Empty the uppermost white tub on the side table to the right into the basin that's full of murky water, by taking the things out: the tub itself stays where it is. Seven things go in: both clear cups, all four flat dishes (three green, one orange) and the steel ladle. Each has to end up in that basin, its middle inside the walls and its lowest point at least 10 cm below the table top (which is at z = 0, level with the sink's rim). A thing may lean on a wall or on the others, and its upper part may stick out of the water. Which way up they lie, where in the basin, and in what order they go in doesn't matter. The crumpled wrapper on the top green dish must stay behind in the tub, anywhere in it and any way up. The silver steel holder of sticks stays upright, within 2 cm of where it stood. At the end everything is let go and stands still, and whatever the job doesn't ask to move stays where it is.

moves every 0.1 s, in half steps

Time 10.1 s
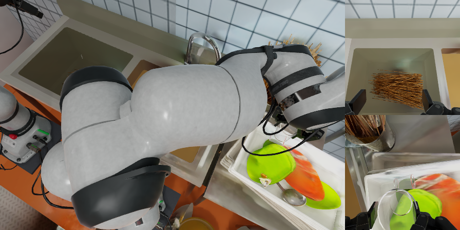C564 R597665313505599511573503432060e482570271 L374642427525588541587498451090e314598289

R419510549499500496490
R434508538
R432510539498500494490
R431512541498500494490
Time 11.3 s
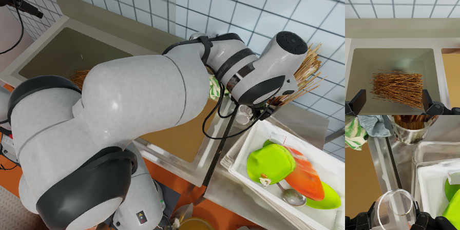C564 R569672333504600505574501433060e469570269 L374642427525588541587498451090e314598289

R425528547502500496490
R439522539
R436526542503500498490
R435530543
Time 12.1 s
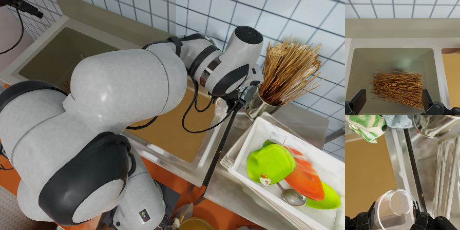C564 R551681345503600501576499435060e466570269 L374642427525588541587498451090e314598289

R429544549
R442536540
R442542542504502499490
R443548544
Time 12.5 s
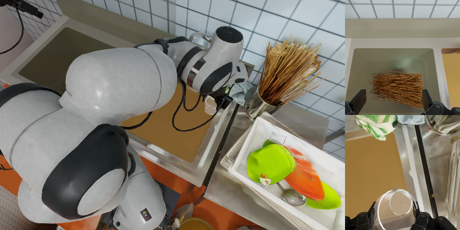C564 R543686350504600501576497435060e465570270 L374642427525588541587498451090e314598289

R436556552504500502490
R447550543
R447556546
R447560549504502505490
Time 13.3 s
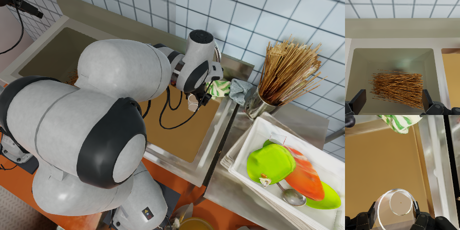C564 R527699361503600499576497436060e470570276 L374642427525588541587498451090e314598289

R438566550502500503490
R451554541
R449558542
R450560544501500502490
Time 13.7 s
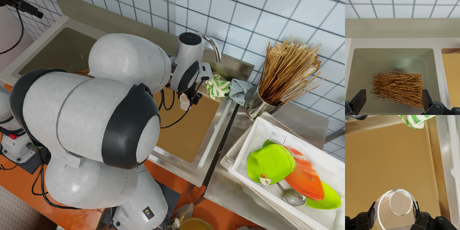C564 R519707366502600499577498436060e475571281 L374642427525588541587498451090e314598289

R443566551
R451554545501500504490
R449556549
R447558553501498504490
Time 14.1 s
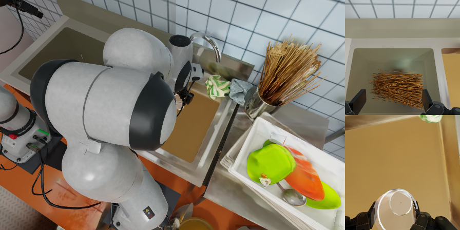C564 R513713370502600497577497436060e480571286 L374642427525588541587498451090e314598289

R441564558
R448554550
R442558552500500507490
R442560552500500507490
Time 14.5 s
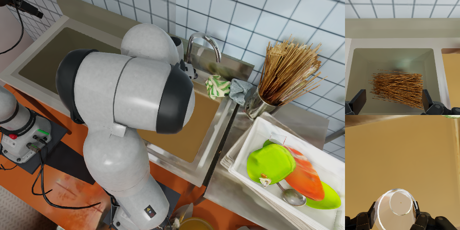C564 R505721376502600496577496437060e488574294 L374642427525588541587498451090e314598289

R436564559502500506490
R447556549502500506490
R445562547502500506490
R447566549500500507490
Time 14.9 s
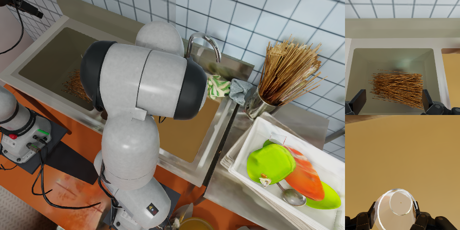C564 R498728381501600495578496437060e494579302 L374642427525588541587498451090e314598289

R440572554502500506490
R449560545502500506490
R446566544502500506490
R447570546499498506490
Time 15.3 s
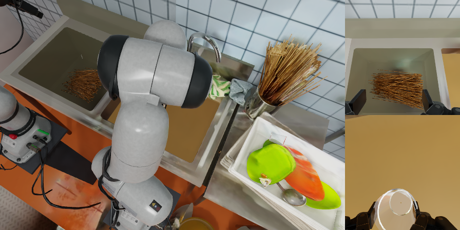C564 R491736386500600494578496438060e498584311 L374642427525588541587498451090e314598289

R442576550
R452564543
R449570542
R451576541501500504490
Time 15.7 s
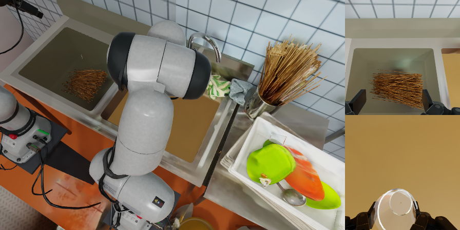C564 R484745391499600492579496438060e499591320 L374642427525588541587498451090e314598289

R447582543
R455568537
R453574537502500506490
R455580537
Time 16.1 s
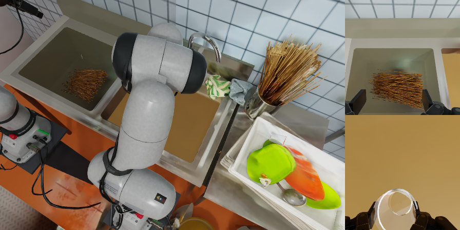C564 R479754395498600491579496439060e498599328 L374642427525588541587498451090e314598289

R454588539501500504490
R461574531
R459580532
R459586532502498503490
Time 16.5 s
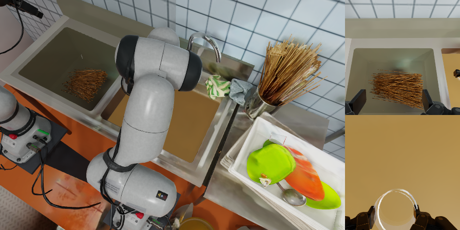C564 R475763398498599490579496439060e497606334 L374642427525588541587498451090e314598289

R460594534502498503490
R466578528
R466584528
R467582526
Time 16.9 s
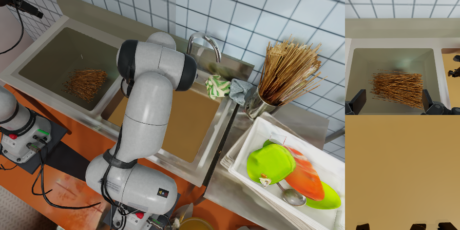C564 R470775401497599489580496440060e495617341 L374642427525588541587498451090e314598289

R469578525
R469572522
R474560519
R479550515
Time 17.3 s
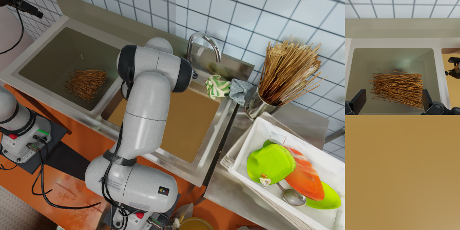C564 R468784403497599489580496440060e493625345 L374642427525588541587498451090e314598289

R487542512
R490538510
R490534507
R488532507
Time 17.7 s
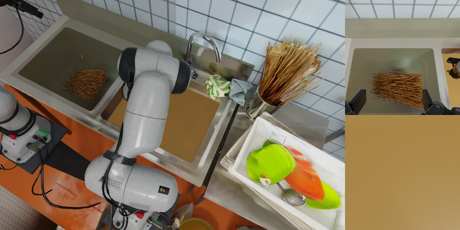C564 R468788404497599489580496440060e492629346 L374642427525588541587498451090e314598289

R486528505
R486528505
R486528505
R488524504
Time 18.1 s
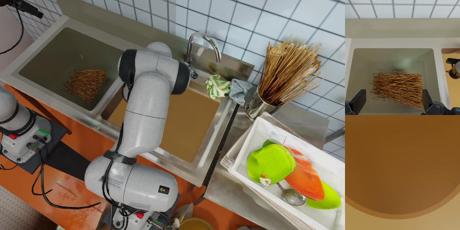C564 R468790404497599489580496440060e492631347 L374642427525588541587498451090e314598289

R488520504504502502522
R488514504504500502522
R488512504504500502522
R488510504504500502515
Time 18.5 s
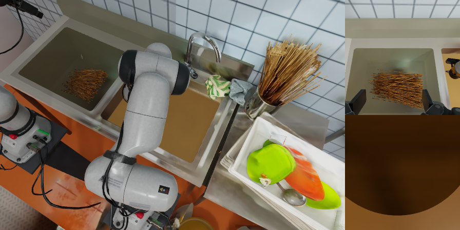C564 R468791404497599489580496440080e492632347 L374642427525588541587498451090e314598289

R488510504
R488510501
R493508500
R497504500
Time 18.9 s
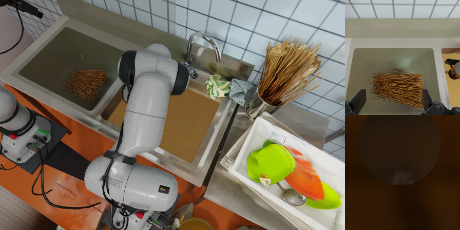C564 R466793404496599491580497440081e491633348 L374642427525588541587498451090e314598289

hold
hold
hold
hold
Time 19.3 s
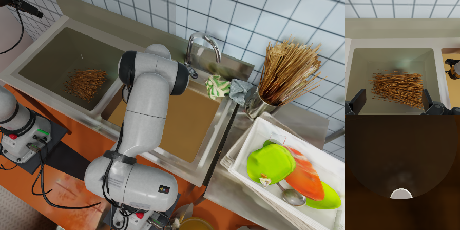C564 R466793405496600491580498439081e491633348 L374642427525588541587498451090e314598289

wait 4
R504452502
R505404504
R522362494500500497500
R538332475499498496500
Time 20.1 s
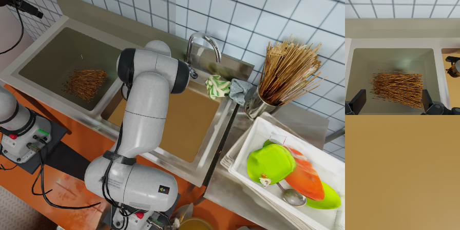C564 R467785409497600494580499440081e492627346 L374642427525588541587498451090e314598289

R535362460
R547366439496498495500
R551370428496498495500
R564366418496496495500
